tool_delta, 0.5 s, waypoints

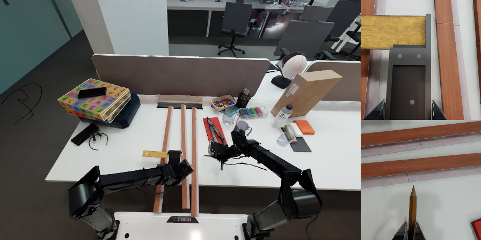R 181 729 381, -62 75 22, 21 -11 97, 6. L -18 743 317, 3 81 59, 100 1 -6, 38. Camera 813, 1 76 66, 100 -2 0

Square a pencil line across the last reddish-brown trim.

R480479491456525552494 L505382516497499503479
